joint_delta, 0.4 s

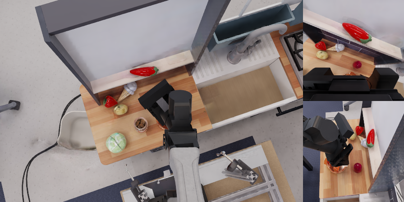R joints -16 73 34 -10 -14 -34, 299 -66 70, 68 6 -73, 31 -93 21, 44. Camera 154 41 966, 19 -7 -98, -29 -96 1

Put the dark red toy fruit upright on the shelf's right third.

R535504468618659840499
